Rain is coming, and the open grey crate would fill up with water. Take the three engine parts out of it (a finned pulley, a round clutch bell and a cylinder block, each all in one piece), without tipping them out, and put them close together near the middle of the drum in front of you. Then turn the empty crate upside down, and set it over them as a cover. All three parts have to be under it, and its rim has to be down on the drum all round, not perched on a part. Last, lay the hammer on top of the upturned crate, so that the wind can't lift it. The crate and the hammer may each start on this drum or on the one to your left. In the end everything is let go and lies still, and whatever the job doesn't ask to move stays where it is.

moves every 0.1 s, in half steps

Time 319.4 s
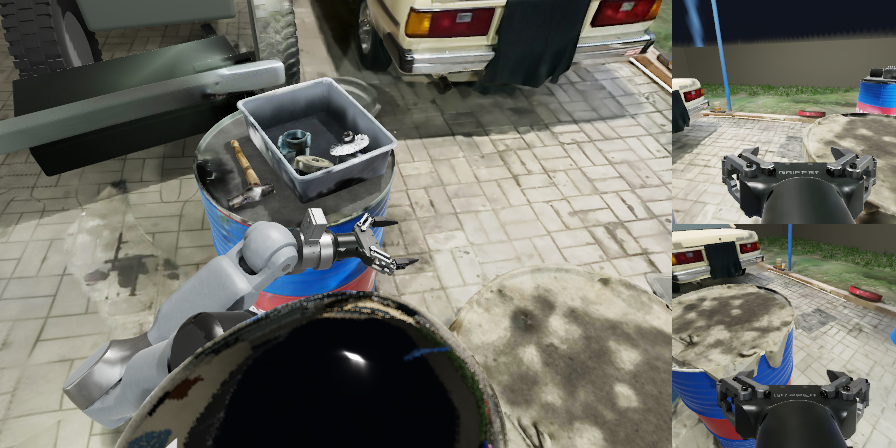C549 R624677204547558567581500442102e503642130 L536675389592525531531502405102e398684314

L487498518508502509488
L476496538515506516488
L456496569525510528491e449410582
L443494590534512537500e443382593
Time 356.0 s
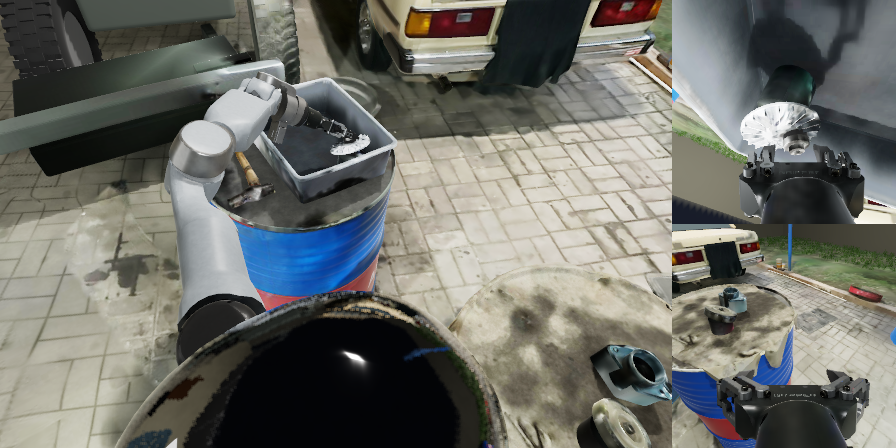C549 R624677204547558567581500442102e503642130 L508691497575559529446529579056e435624387

L494514491480486497494
L493512493480486497500
L494508494483488497500
L496508496490494499500
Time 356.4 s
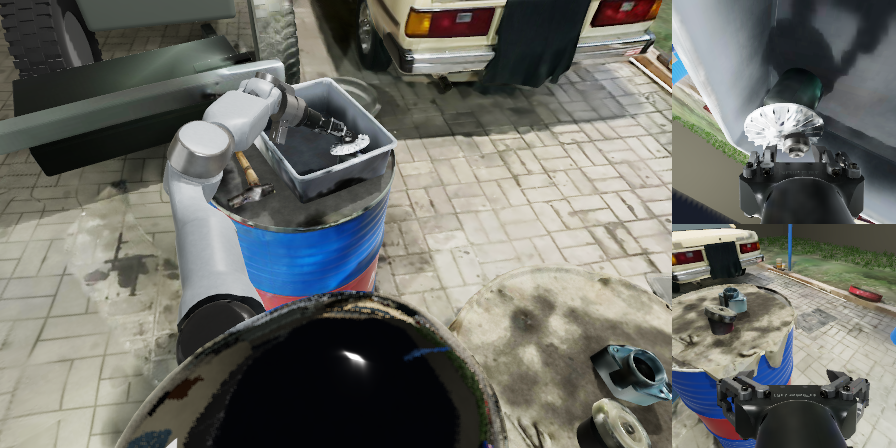C549 R624677204547558567581500442102e503642130 L507692496574561529440541568050e434624386

L499506496
L497506497
L499506496
L499506496
L499506496
L499506496
L500506497
L500504497
L499504499
L499504499
L499504499
L499504499
L499504499499500501460
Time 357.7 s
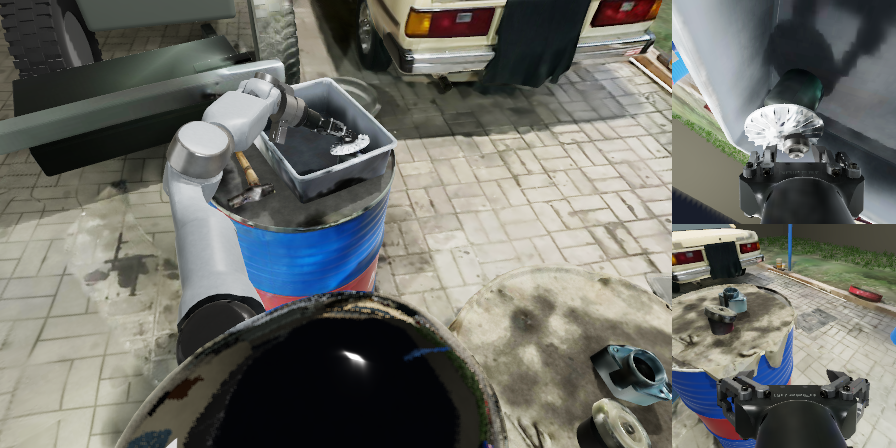C549 R624677204547558567581500442102e503642130 L507692496574561529440542568045e434624386

L499504499499500501460
L500504500500500500460
L500504500500500500462
L500502500501500501462
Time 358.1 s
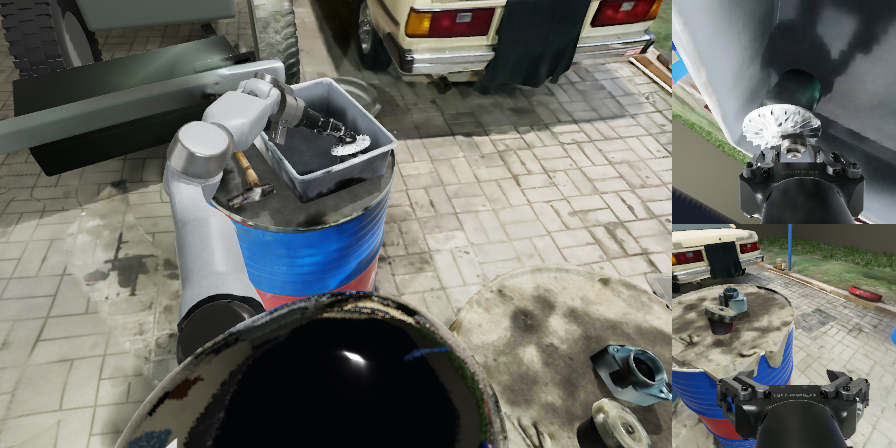C549 R624677204547558567581500442102e503642130 L507692496574561529440542568039e434624386

L500502500501500501462
L500492500
L501482501
L500474503
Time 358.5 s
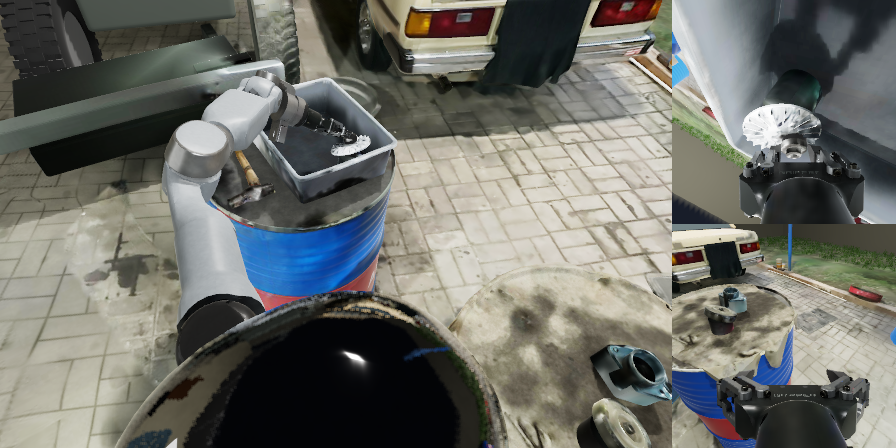C549 R624677204547558567581500442102e503642130 L507692495573563528439540568039e433624386

L501466504
L504448507
L508430509503500492490
L516406510504500490490
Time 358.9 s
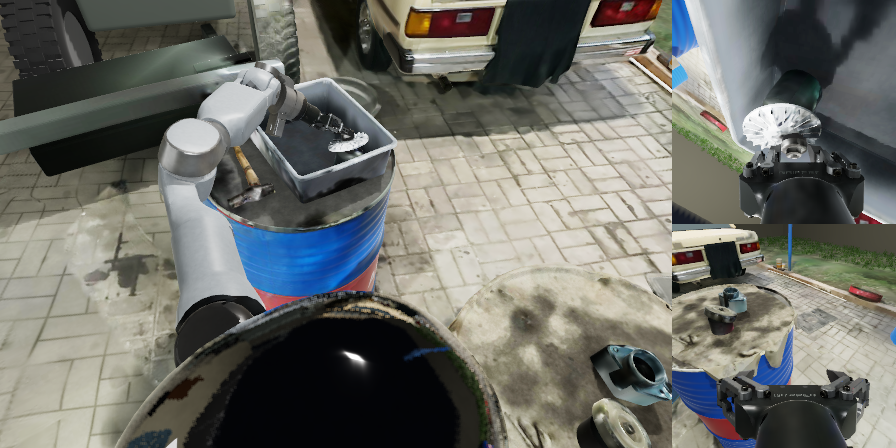C549 R624677204547558567581500442102e503642130 L505689495571565527438540568039e432623385

L516392510504498490490
L516378510503498489490
L520374506503502489490e501470499
L520380509504502490490e508452500
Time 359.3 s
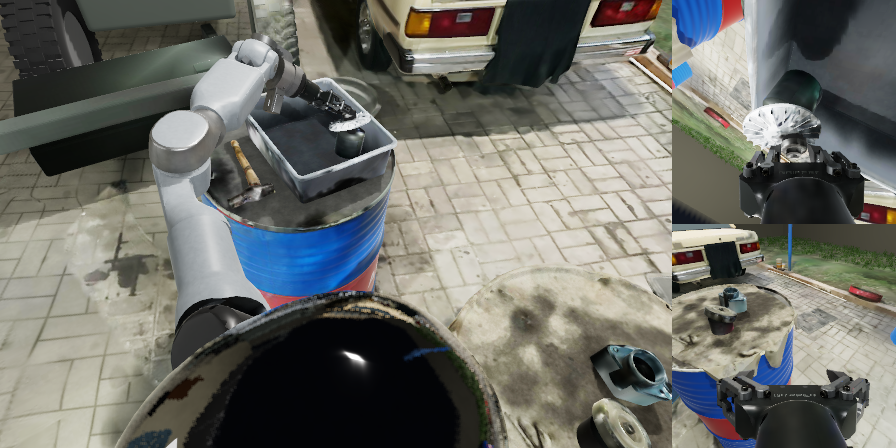C549 R624677204547558567581500442102e503642130 L506672495572564527438541567039e430620385

L511394509504500493490
L504418510504498493490
L503430508504498493490
L506452506504500493490
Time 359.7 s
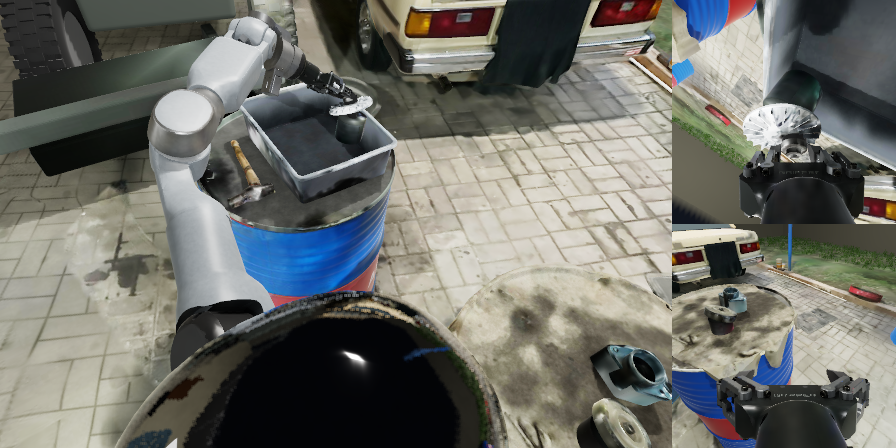C549 R624677204547558567581500442102e503642130 L506659495572564527438540567039e432610384

L510460507504500493490
L510468507504500493490
L511468506504500493490
L511468506503500492490
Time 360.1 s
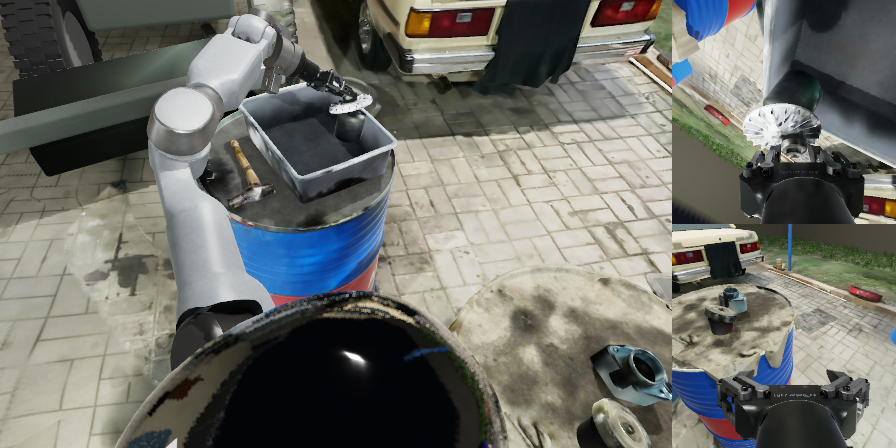C549 R624677204547558567581500442102e503642130 L506658495571564528438540567039e432609384

L513470504503500492490
L508478506503500494490
L506484503
L504490501
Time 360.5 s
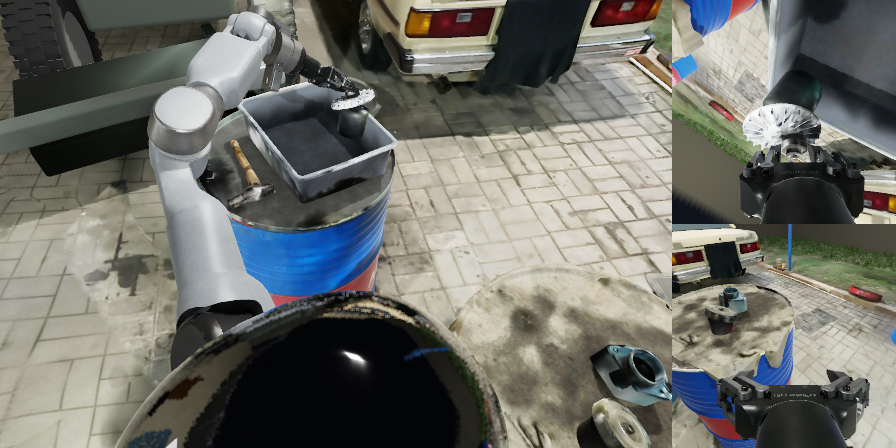C549 R624677204547558567581500442102e503642130 L507655496574562528439541568039e433608384

L501496501
hold
hold
hold
L511500486500504500490
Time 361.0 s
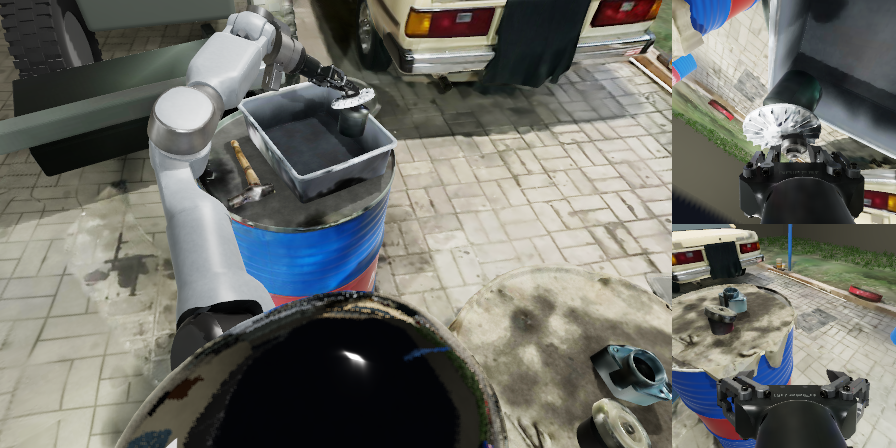C549 R624677204547558567581500442102e503642130 L507655496574561528439541568039e433608384

L524500473500506500490
L540504455500510500490
L550506439500514500490
L567508422499520501490
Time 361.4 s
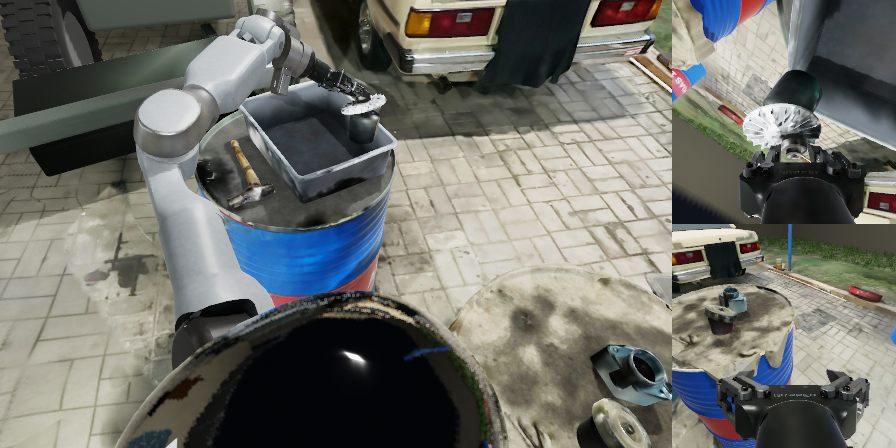C549 R624677204547558567581500442102e503642130 L514654488576561524444541572039e428608382

L577508413499522501490
L581508406499522501490
L585508401500524500490
L584512400500524500490e504468493
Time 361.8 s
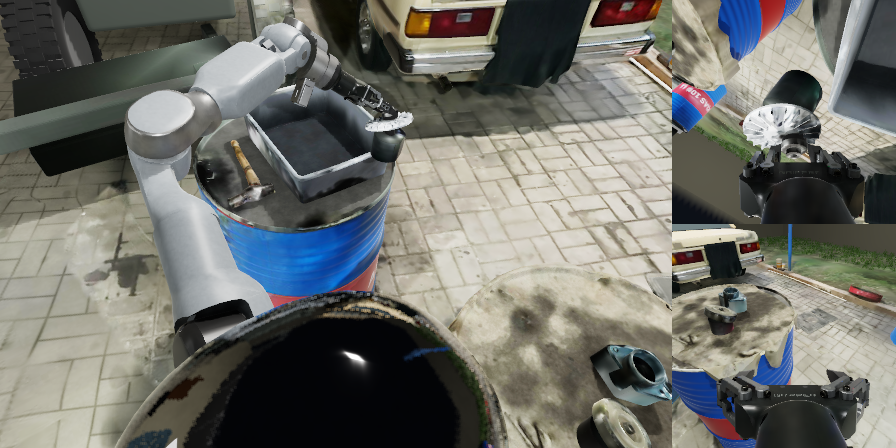C549 R624677204547558567581500442102e503642130 L532655468579561511457542580039e426606381

L582514401499522501490e514454494
L578516403500522503490
L578520403500524503490
L578522403500524503490e537454500
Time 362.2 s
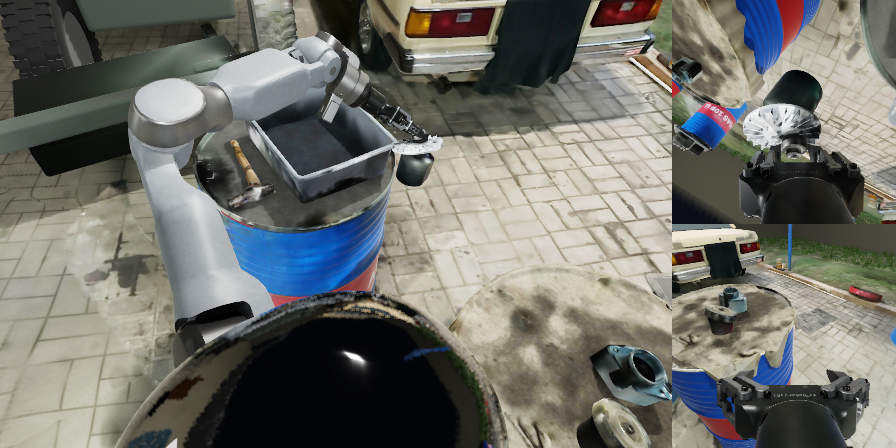C549 R624677204547558567581500442102e503642130 L549657449579561498470541586039e430599380

L581514403500522500490e547444499
L574520401499522501490
L568532401499522504490
L571524398500522503490
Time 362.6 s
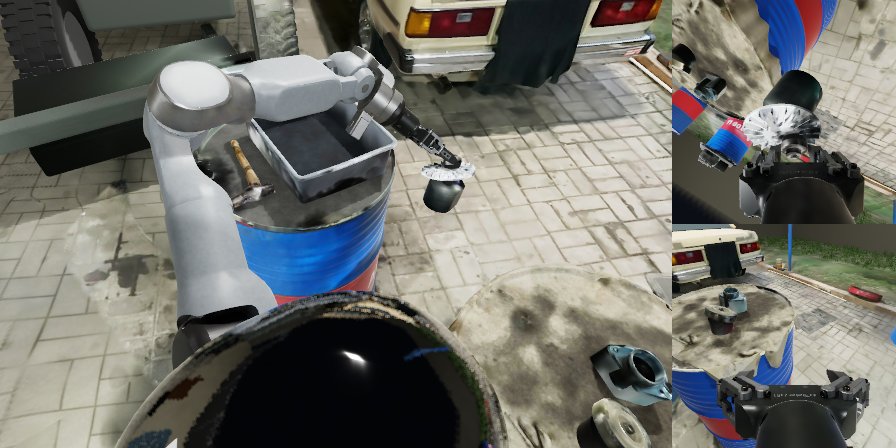C549 R624677204547558567581500442102e503642130 L562660432578561488481541589039e438592380

L573516397500522500490e552466499
L570522397500522500490e558466499
L564528400500522503490
L563528398499520501490
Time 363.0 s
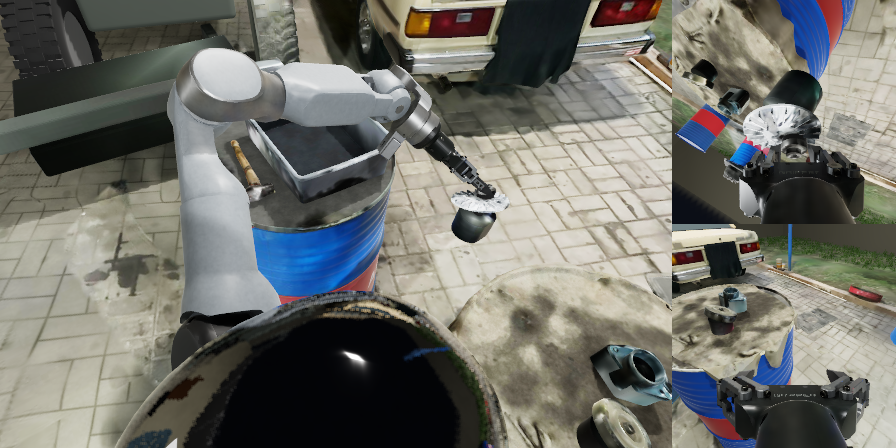C549 R624677204547558567581500442102e503642130 L579664409575561475497541591039e450586380

L565522398500520500490
L563524396499522501490
L561524397499522501490
L563524398500520500490
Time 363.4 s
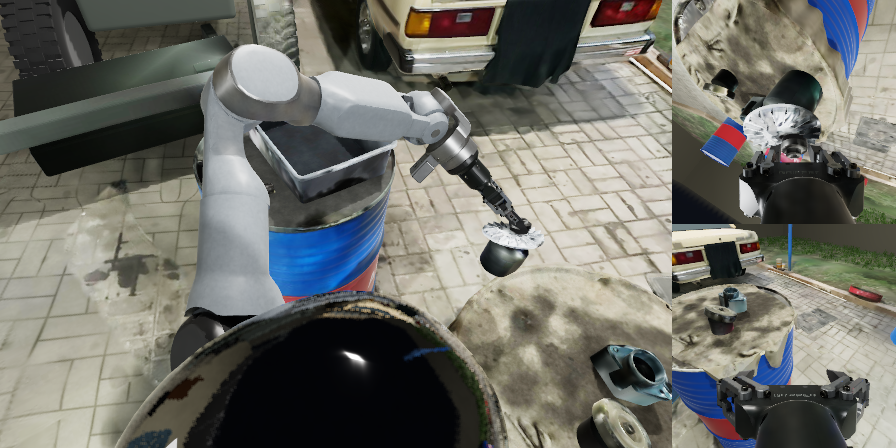C549 R624677204547558567581500442102e503642130 L591667391571561465510541591039e461584380

L563524398500520500490
L560524398499522501490
L560522398499522501490
L563520404500520500490
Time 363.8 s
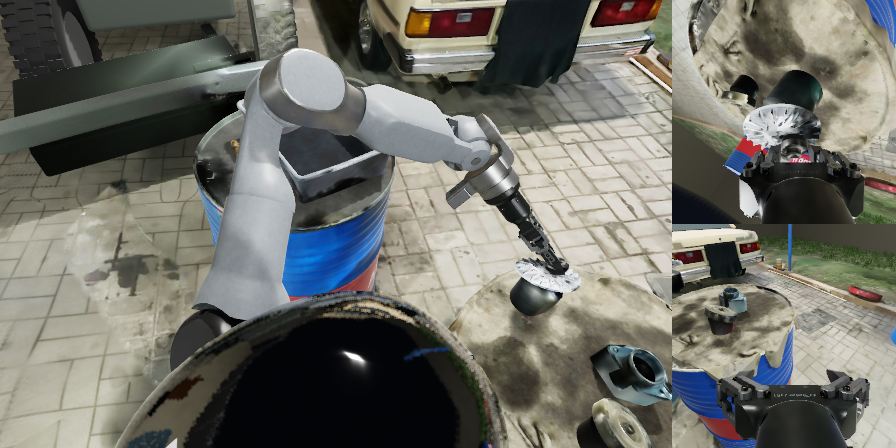C549 R624677204547558567581500442102e503642130 L606672366563561453525542587039e479583378

L564520405501518499490
L557524413500518500490
L554528421500518500490
L540548446500512500490
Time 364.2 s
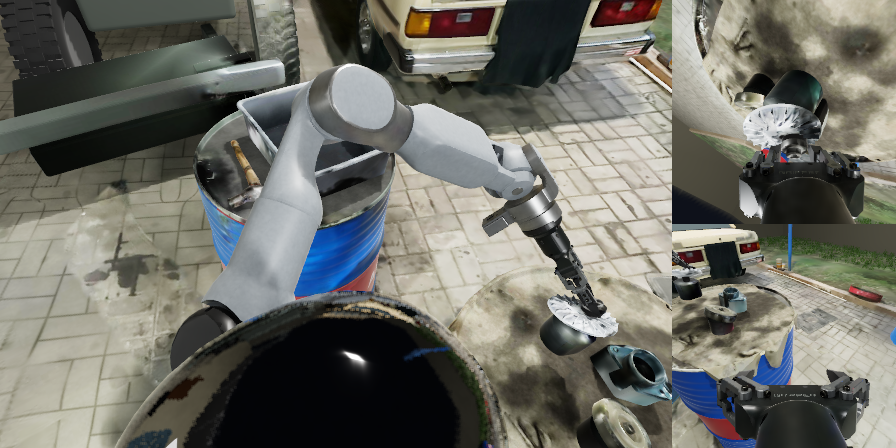C549 R624677204547558567581500442102e503642130 L616676349557561445536542584039e494585375

L528562466501506499490
L511570492
L503562500
L500546508
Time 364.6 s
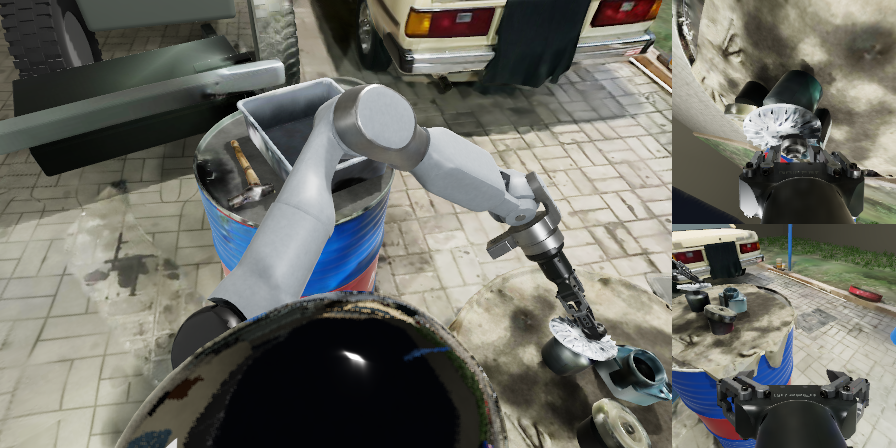C549 R624677204547558567581500442102e503642130 L620690343555561443538541582039e502592375

L500536508
L500528508
L499526507
L499516507
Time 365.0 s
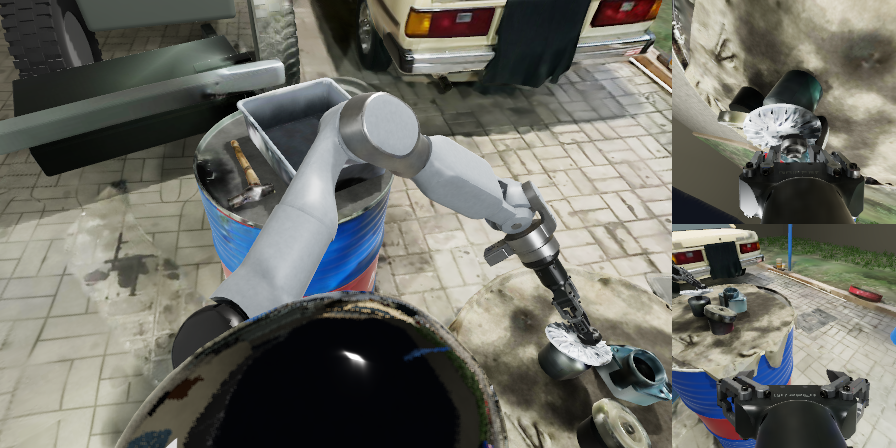C549 R624677204547558567581500442102e503642130 L620694343556561443538541582039e503595375

L497508508
L499504510
L499504507
L499504507
L499504507
L499504507
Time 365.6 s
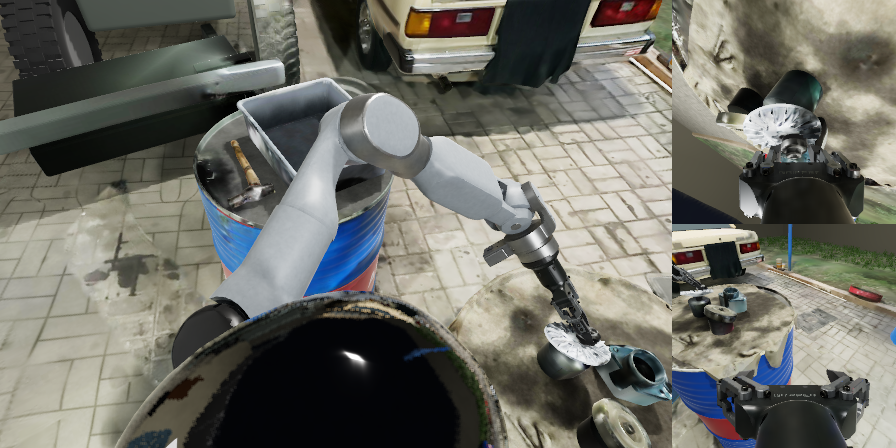C549 R624677204547558567581500442102e503642130 L620695344556561444538541583039e503595375

L499502504
hold
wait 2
L500500500500500500517
L500500500500500500518
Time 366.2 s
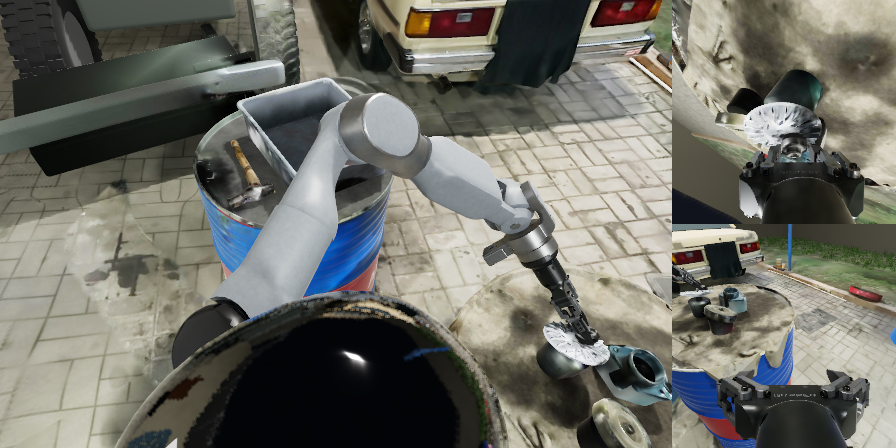C549 R624677204547558567581500442102e503642130 L620695344556561444538541583039e503595376

L500500500499500501515
L494508500500500503505
L496510501
L496508499
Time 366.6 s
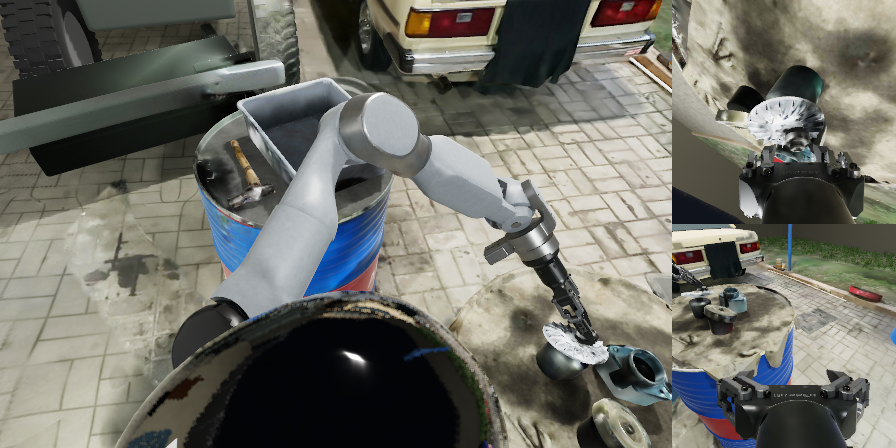C549 R624677204547558567581500442102e503642130 L620694344556561444538541583055e503595376

L496506499
L484492510
L474478523
L459452547501496499500
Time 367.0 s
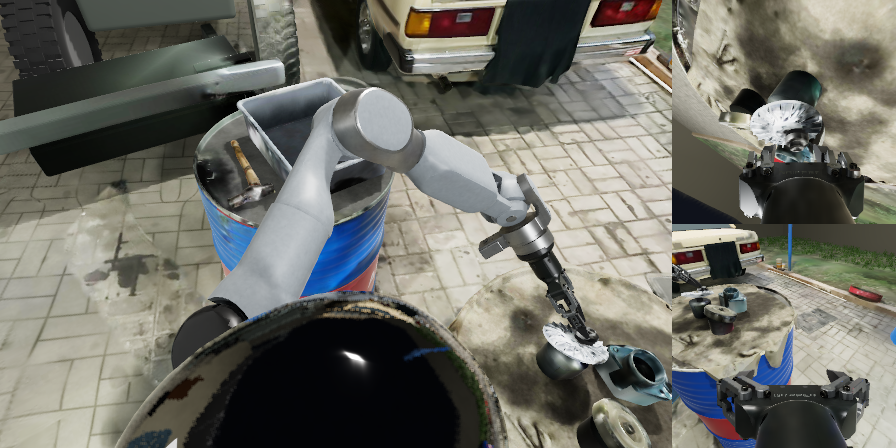C549 R624677204547558567581500442102e503642130 L618693346555561444538541583055e501594376

L443438556504492499500
L430424566508482500500
L422420566511476500500
L413422566511476500500
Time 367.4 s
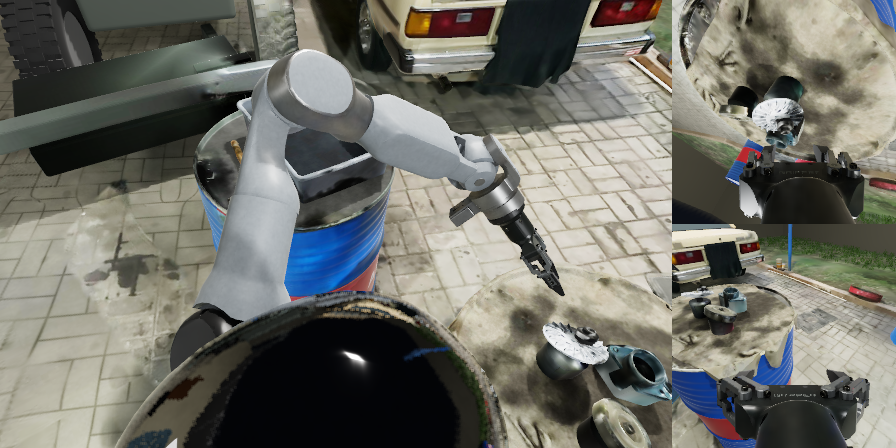C549 R624677204547558567581500442102e503642130 L602676363563565457526534590055e476582378

L409430568511476500500
L405444575513476499500
L402456577510478499500
L399476580508478500500
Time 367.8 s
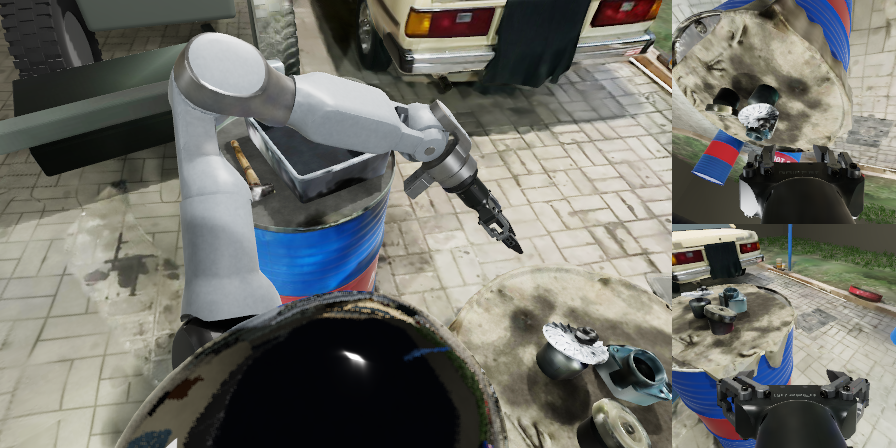C549 R624677204547558567581500442102e503642130 L583666381569568475509526596055e449578375

L399486586510478499500
L399494586510480499500
L401498587508482500500
L399498589508480500500
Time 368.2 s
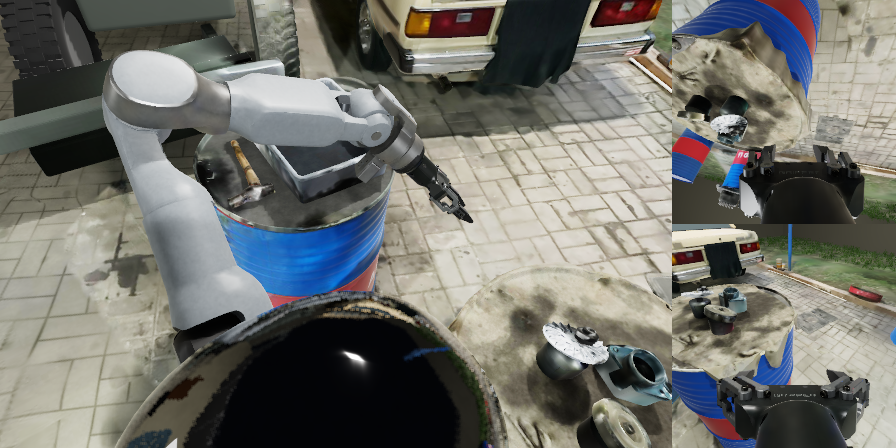C549 R624677204547558567581500442102e503642130 L561665399572569491495518598055e428582371

L399498592508480497500
L398498590508480497500
L398498593510480499500
L398500599511478500500
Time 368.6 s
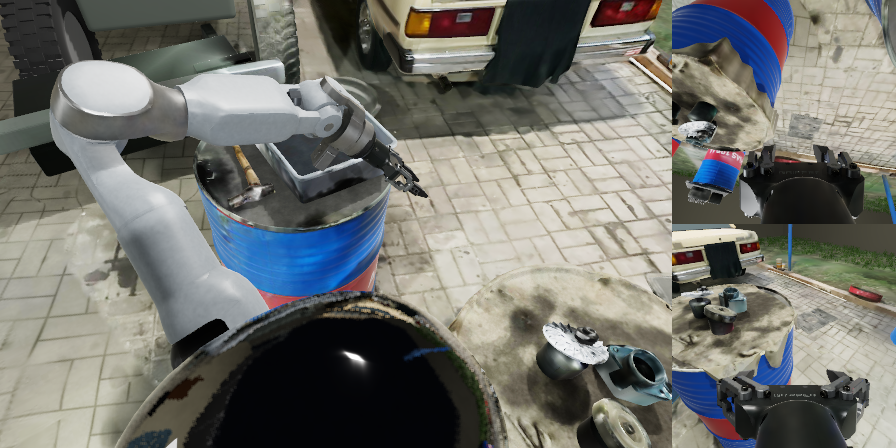C549 R624677204547558567581500442102e503642130 L541665418573569505481512598055e416581362

L398502599511478500500
L396512597511476500500
L396520597513476499500
L398534593513474499500
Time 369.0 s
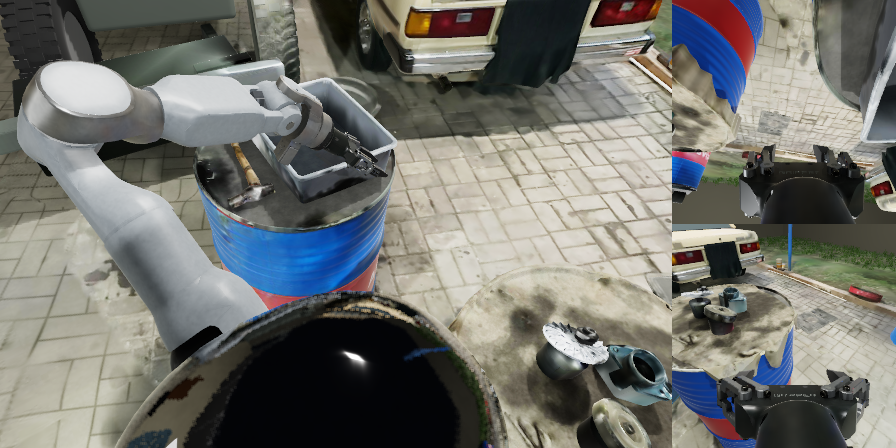C549 R624677204547558567581500442102e503642130 L520668437571567523466504594055e412579357

L399542594514472500500
L408550583513472499500
L413556577513472499500e506506511
L433548558508478500500e508506514
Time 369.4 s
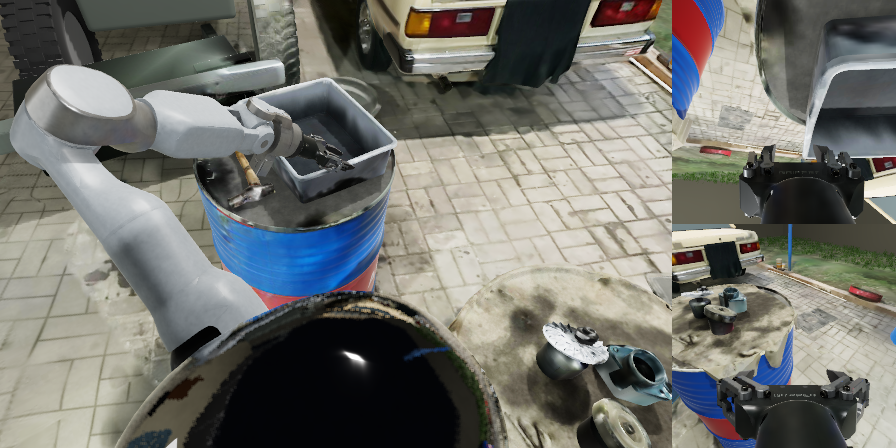C549 R624677204547558567581500442102e503642130 L502679454565563543448495585055e412580357

L450536544507484501500
L477516525504492499500
L493506507
L500496503
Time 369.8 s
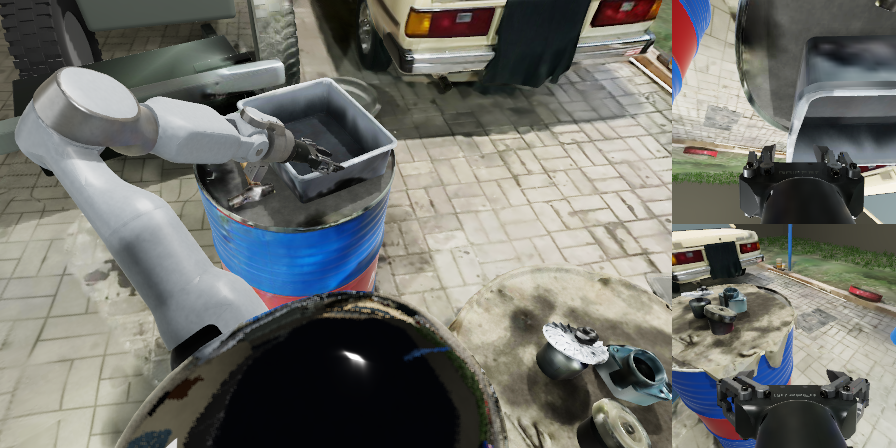C549 R624677204547558567581500442102e503642130 L497682458562563547444493582055e412581358

L500496503
L500496503
L500496503
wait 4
L508508509
L517518517
L531532526
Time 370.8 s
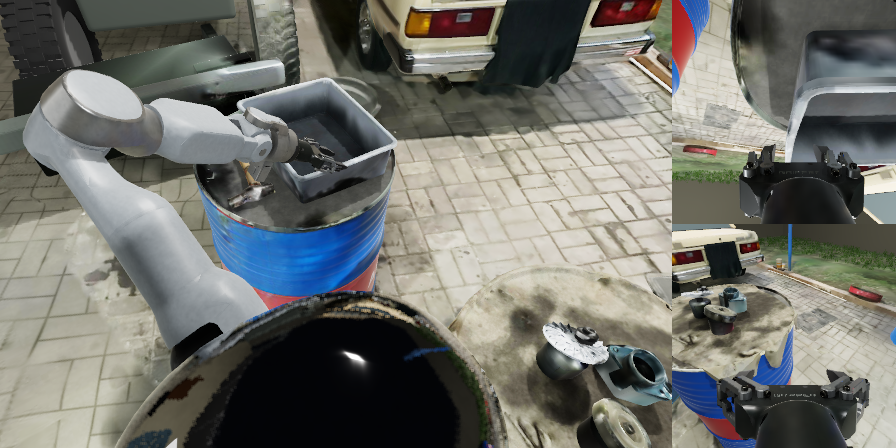C549 R624677204547558567581500442102e503642130 L500684461562562548444493582055e412584361

L538538533
L542542534
L541542536
L532534530
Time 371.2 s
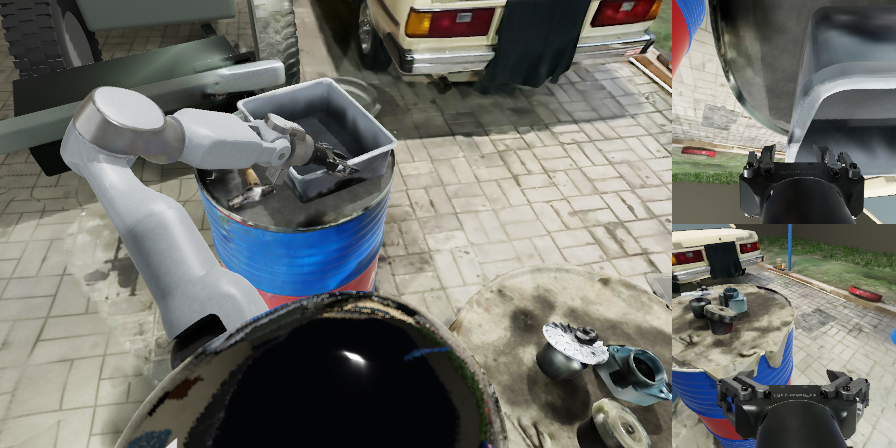C549 R624677204547558567581500442102e503642130 L507692466562562547444494583055e414594369

L524524524
L513512513e510514513
L503506503e508498506
hold
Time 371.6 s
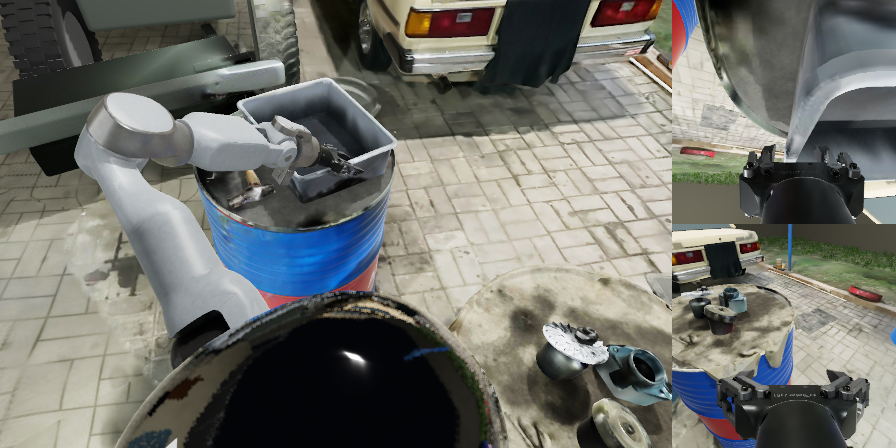C549 R624677204547558567581500442102e503642130 L510695469562562548444493582055e416598372

hold
hold
hold
L501500501500500500460
L501500501500500500460
